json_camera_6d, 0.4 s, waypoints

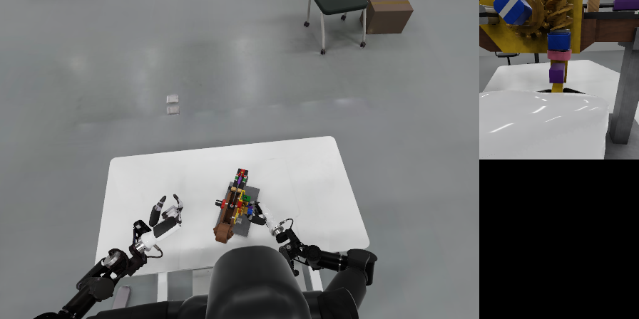R 22 213 1151, -98 -13 12, 17 -85 49, 10, tips -56 136 182, -63 167 193, -55 135 143, -77 133 138, -98 136 136. L -225 120 875, 0 -100 -9, 89 -4 46, 22, tips 25 136 191, 30 177 202, 30 137 150, 52 135 148, 72 138 148. Camera 1229, -2 -50 -87
{"right": {"position": [0.022, 0.213, 1.151], "rotation": [-0.038, -0.506, -0.862, 0.174, -0.853, 0.493], "gripper": 0.010, "thumb": [-0.056, 0.136, 0.182], "index": [-0.063, 0.167, 0.193], "middle": [-0.055, 0.135, 0.143], "ring": [-0.077, 0.133, 0.138], "little": [-0.098, 0.136, 0.136]}, "left": {"position": [-0.225, 0.120, 0.875], "rotation": [0.461, 0.082, -0.883, 0.887, -0.043, 0.459], "gripper": 0.022, "thumb": [0.025, 0.136, 0.191], "index": [0.030, 0.177, 0.202], "middle": [0.030, 0.137, 0.150], "ring": [0.052, 0.135, 0.148], "little": [0.072, 0.138, 0.148]}}

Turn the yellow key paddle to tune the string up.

{"right": {"position": [0.022, 0.212, 1.152], "rotation": [-0.007, -0.497, -0.868, 0.253, -0.841, 0.479], "gripper": 0.000, "thumb": [-0.056, 0.136, 0.183], "index": [-0.063, 0.168, 0.193], "middle": [-0.055, 0.135, 0.143], "ring": [-0.077, 0.133, 0.138], "little": [-0.098, 0.136, 0.136]}, "left": {"position": [-0.225, 0.119, 0.874], "rotation": [0.458, 0.083, -0.885, 0.889, -0.039, 0.456], "gripper": 0.026, "thumb": [0.024, 0.137, 0.190], "index": [0.030, 0.176, 0.202], "middle": [0.030, 0.137, 0.150], "ring": [0.052, 0.135, 0.148], "little": [0.072, 0.138, 0.148]}}
